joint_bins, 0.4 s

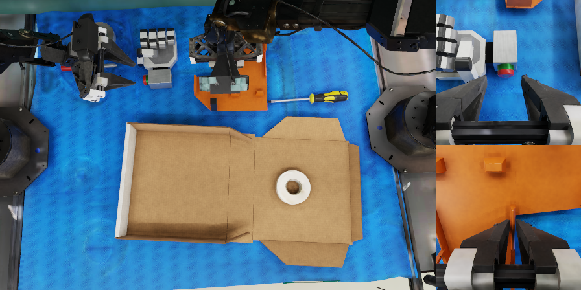R joints -22 28 -1 0 66 -109, 171 -49 37, -1 -5 -100, 5 100 -5, 5. L joints 50 -4 60 -94 37 133, 156 174 60, -1 -77 -64, -100 2 0, 36. Camera -170 -7 771, 20 -1 -98, -6 -100 0

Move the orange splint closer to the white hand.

129 133 128 128 122 124 0 128 128 128 128 128 128 146
